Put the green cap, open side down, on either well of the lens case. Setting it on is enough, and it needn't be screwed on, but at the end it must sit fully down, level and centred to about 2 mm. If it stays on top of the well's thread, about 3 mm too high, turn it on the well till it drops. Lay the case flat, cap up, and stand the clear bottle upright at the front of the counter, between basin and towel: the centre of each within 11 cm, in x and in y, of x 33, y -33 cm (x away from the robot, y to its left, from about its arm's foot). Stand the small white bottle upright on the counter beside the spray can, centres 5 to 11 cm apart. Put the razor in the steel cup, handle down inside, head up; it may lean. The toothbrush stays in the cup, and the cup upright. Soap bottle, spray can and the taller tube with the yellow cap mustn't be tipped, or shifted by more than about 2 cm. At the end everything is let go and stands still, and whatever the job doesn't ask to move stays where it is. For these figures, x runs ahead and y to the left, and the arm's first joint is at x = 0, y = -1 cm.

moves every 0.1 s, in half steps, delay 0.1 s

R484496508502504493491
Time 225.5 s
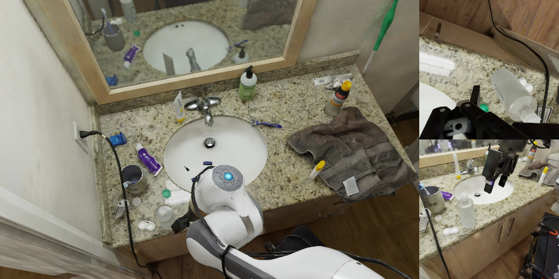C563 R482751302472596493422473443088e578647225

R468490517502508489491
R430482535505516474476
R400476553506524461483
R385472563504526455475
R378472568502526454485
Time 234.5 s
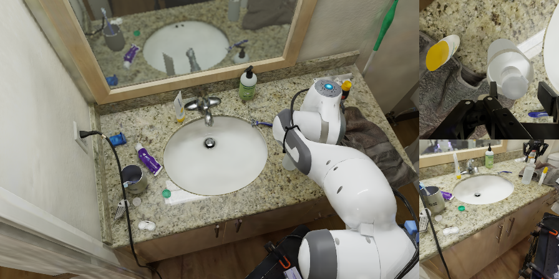C563 R575761372500600501406500534052e563649262

R500502496
R499500496
hold
hold
hold
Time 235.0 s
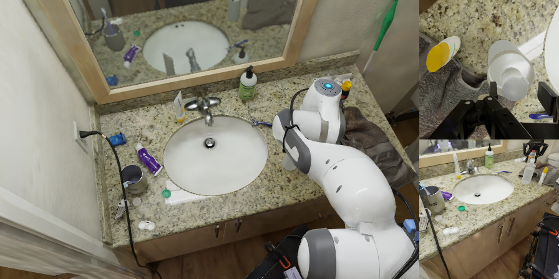C563 R575762372500600499406500534052e563649262

hold
hold
R499472498
R501446497500502500500
R518430487502516499500
R537424473504530499500
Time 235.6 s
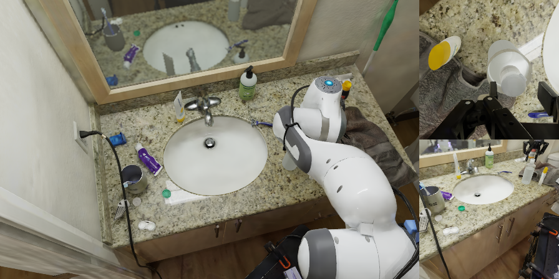C563 R575759372500600499406500534052e564649261

R571448445504552499500
R597472424503568497500
R609500411501576497500
R605520404499578498500
R571538423501560497500
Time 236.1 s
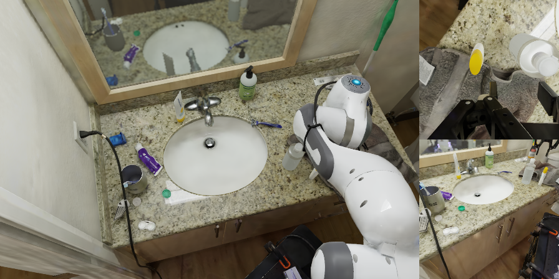C563 R589751365499600499423500564052e567647254

R541550446503542497500
R514540469505522496500
R502528484505512496500
R501514491505508496500
R500506496507506495500
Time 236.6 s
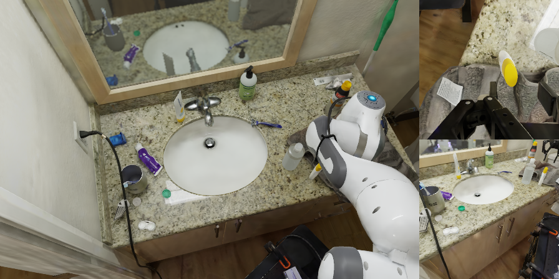C563 R596757357498600497438501578052e570646251

R501504497507504495500
R503504497507504495500
R500504494505502496500
R497500493
R496498495
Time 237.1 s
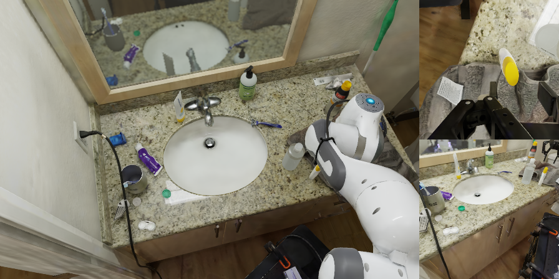C563 R597758358499600499439500580052e570646251

R497496497
hold
hold
hold
hold
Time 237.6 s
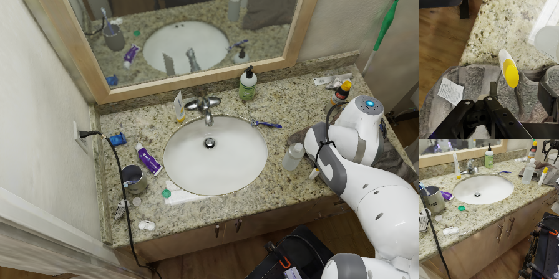C563 R596758357500600500440500580052e570646248

hold
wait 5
R501520502498482501500
R499536503498466501500
R499554503500460500500
R497566503500464500500
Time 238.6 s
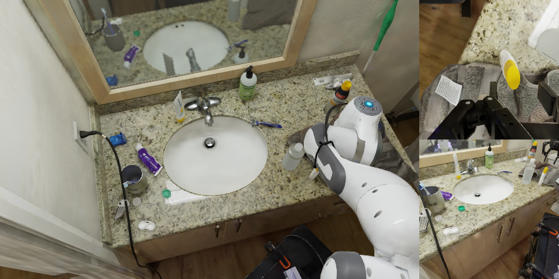C563 R596760356500600500433500574052e570646250

R496564501501474502500
R494556502501484502500
R495540504501490504500
R495530504502494506500
R493516505502496506500
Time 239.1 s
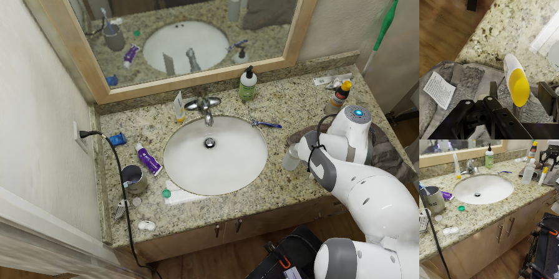C563 R596770356503600499424503565052e569647255

R495508504502498506500
R493504505502498506460
R493502505502500506460
R493502505502500506460
R494502502501500504460
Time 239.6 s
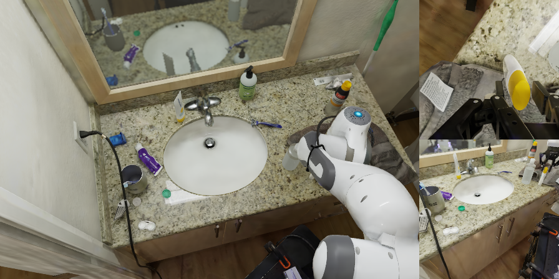C563 R596771356502600499423502564039e568647256

R498502501501498502470
R498502501501498502479
R500502500501500502480
R500502500500500500480
hold
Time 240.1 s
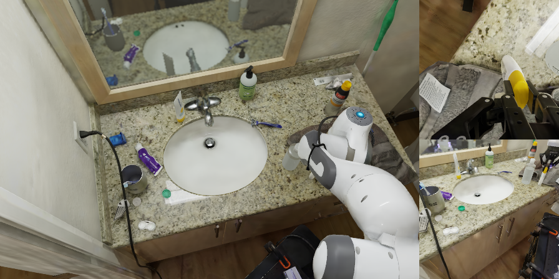C563 R596771357500600500423500564020e569647256

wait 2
R501470502
R501438504500502500490
R510400537503514497490
R518368568504524494490
R523370605503534492490
R529384632501540491490
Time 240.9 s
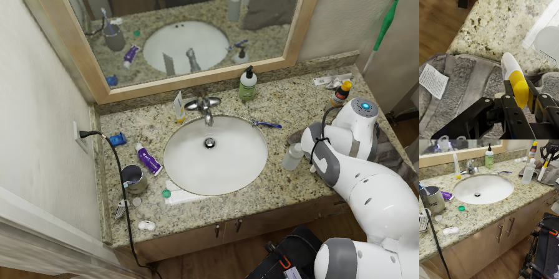C563 R597762363500600503427497568020e568648256

R528422656497542493490
R524456673492542497490
R522494685489540500490
R526516689487540501490
R532542683486540503490
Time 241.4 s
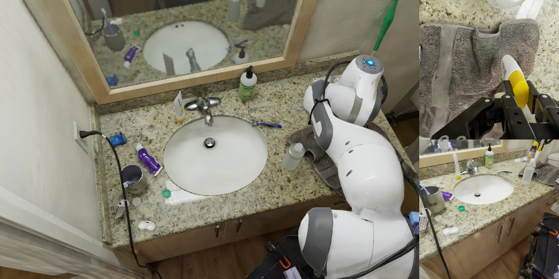C563 R600749389502600506445496583020e565654273

R535558675486538503490
R532570644489532504490
R527576616491526504490
R519568576493520503490
R512554547494514502490
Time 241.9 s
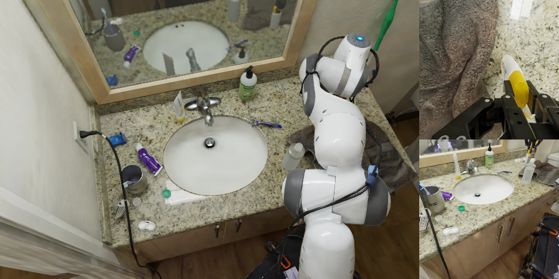C563 R605762415501600502461499592020e565675300

R505532524495510504490
R499518513497508503490
R498504507498508505490
R498500505498508505490
R499500503498508505490
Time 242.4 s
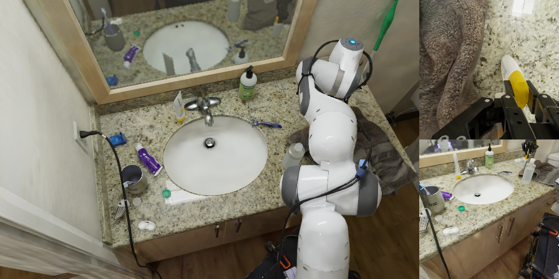C563 R606771419502600500463500593020e567684306

R499504503498506505490
R497504503498506505490
R496504501498506505490
R496504501498506505528
R496504501498506505528
R496504501498506505528
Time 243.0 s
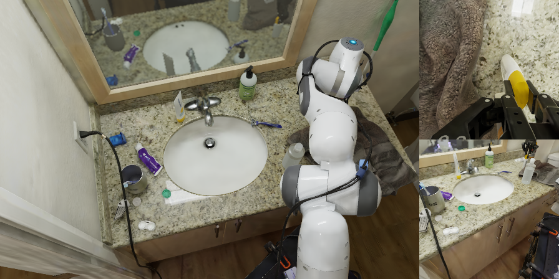C563 R606772420502600500463500593024e567684307

R499500503500506504520
R501494502499506503511
R501490502
R500490500
R497494499
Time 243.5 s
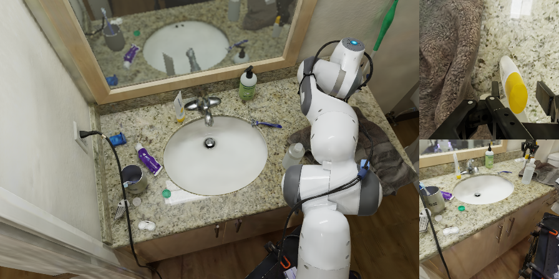C563 R606772420500600500466500594048e568685307

hold
R499502496
R501504497
R501502497
hold
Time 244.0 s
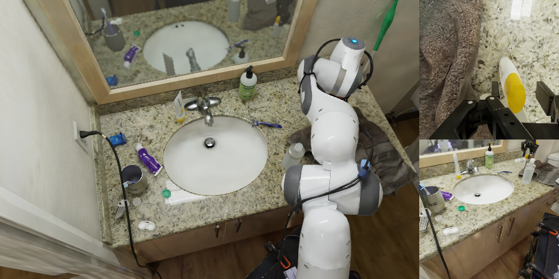C563 R605772420500600500466500594048e568686307

hold
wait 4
R499470498
R497440497
R466444494502508493500
R436456488504516488500
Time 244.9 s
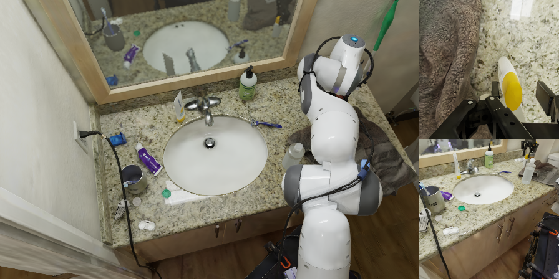C563 R605769421500600500466500594048e567685307

R391492480505528479495
R358524471505534474495
R342542467506538470493
R339546461507540469500
R348538460507542467494
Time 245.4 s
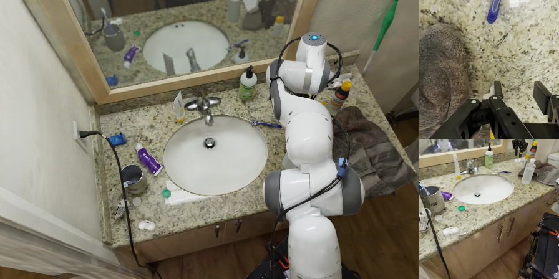C563 R582769420513599500484502599041e554681304

R355530462505544468500
R366526470505542468500
R377530474503538469500
R423544484501528474500
R463556497501518480500
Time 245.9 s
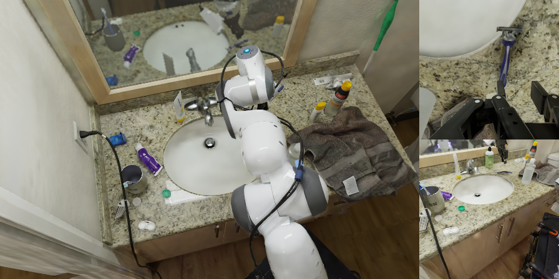C563 R551775414531595496510501599037e536683300

R500544504499510487500
R520526507501506491500
R520506507
R513494506
R507492506
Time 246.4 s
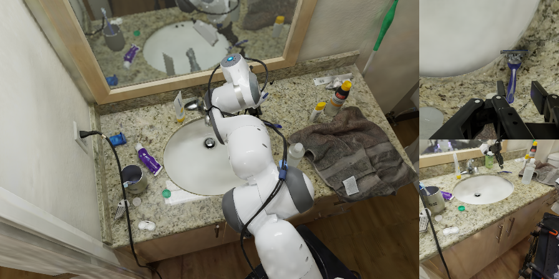C563 R548782413537593493516501599037e531689302

R504494505
hold
hold
hold
hold
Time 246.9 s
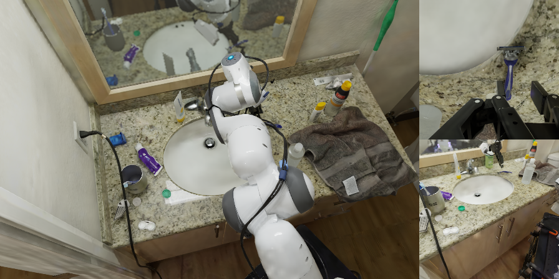C563 R548781414537593494516500599037e531689302

R506528498498498501500
R511552496498496501500
R514564497
R515568499
R510558503503496503500
R505546502504496505500
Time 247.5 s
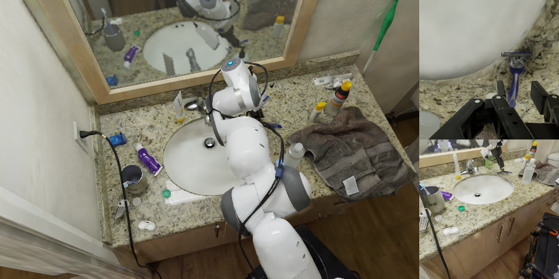C563 R551789413540591492516501599037e530692303

R499528503505496507500
R496516501504498509500
R494508500504498509500
R494506500504498509500
R492506501504498509500
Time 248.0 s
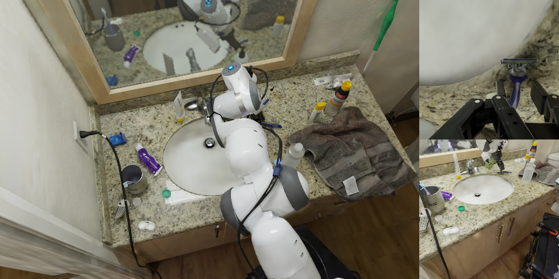C563 R552792413541591493516501599037e530694304

R491506499504498509500
R492506497501498508500
R493504494500498506500
R493498494
R495496493
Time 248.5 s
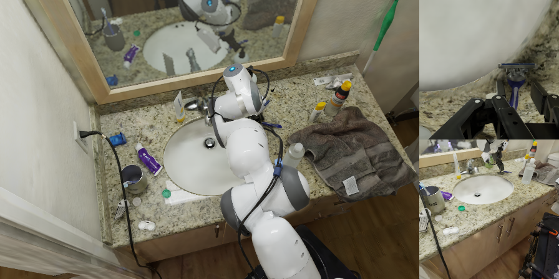C563 R552794414539592494515500599037e530693304

R496496495
hold
hold
hold
hold
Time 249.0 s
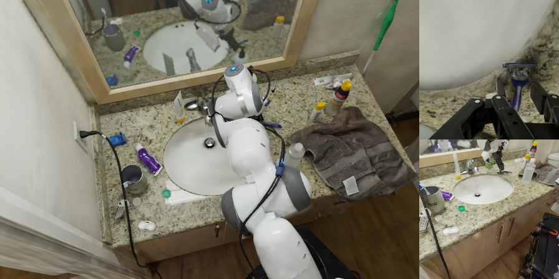C563 R551793413537593494515500599037e531692303

hold
hold
R501500504
R501500504
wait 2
R501502504500500500463
R501502504500500500463
R501502504500500500465
R501502504500500500476
R501502504500500500485
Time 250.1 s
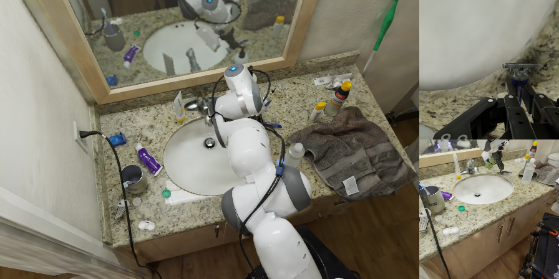C563 R551793413537593494515500599014e531692303

R501502504500500500488
R500502504500500500488
R499502503500500500488
hold
R494470500
R488440496501498502490
R454414475502494516490
R420396449500490528490
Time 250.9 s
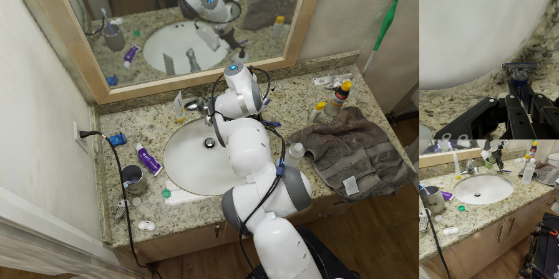C563 R550792414537593496514499599012e531692303

R388396421501486540490
R366406397499484548490
R357422384499482552490
R357434377497482555490
R360440376497480553490
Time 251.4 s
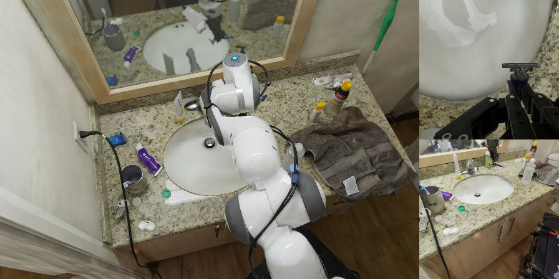C563 R531776410516599501506498600012e533677294

R364442379497480553490
R364442381496480551490
R364442381496480551490
R365444383495480549490
R368444384493480548490
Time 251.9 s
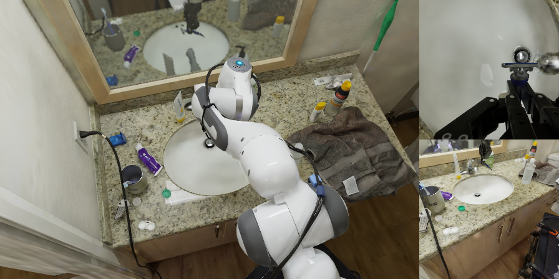C563 R501764393479598499492500600012e538663282

R369444387492480546490
R372444389490480547490
R372446389487480546490
R375446387485480544490
R375446387485478544490
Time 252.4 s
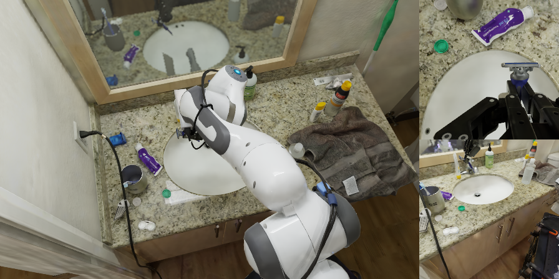C563 R473753378451587491479498598012e540658276

R375446387483478545490
R375446387480478544490
R376448389480478542490
R377452393478478543490
R376456400477478541490
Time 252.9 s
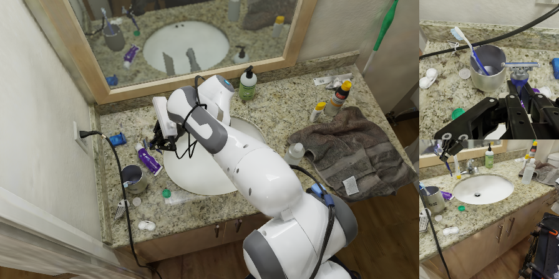C563 R446743362430567477467498594012e539658274

R403482421481482533490
R427504442483484524490
R460514464488490513490
R483512479491492505490
R496504484493494503490
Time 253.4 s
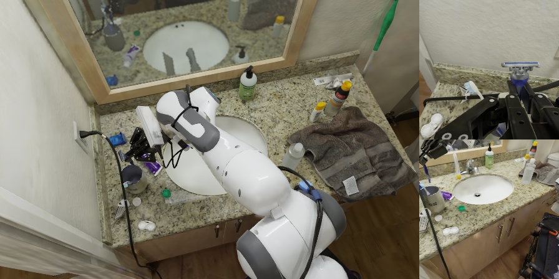C563 R430740351421552467460498591012e536660276

R501496485494496500490
R500496483494496500490
R499498481494496500490
R500500483494498500490
R499500487
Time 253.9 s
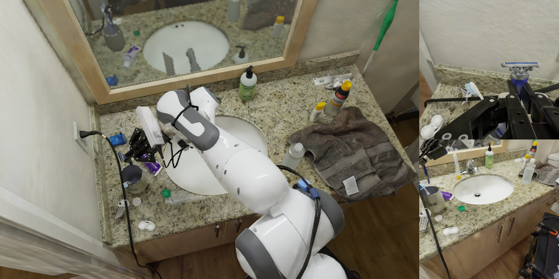C563 R429740350421550465458498591012e536661277

R502502493
R502502495
R503504497
R503502497
R503502497
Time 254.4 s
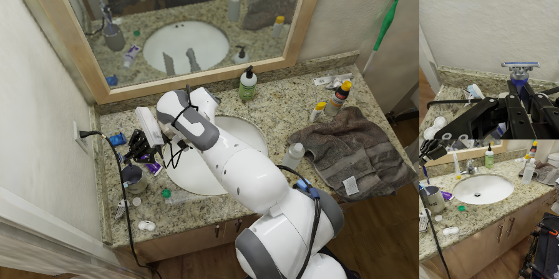C563 R429740349421550463458499591012e536661277

hold
hold
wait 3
R502522499
R503546501
R503574503
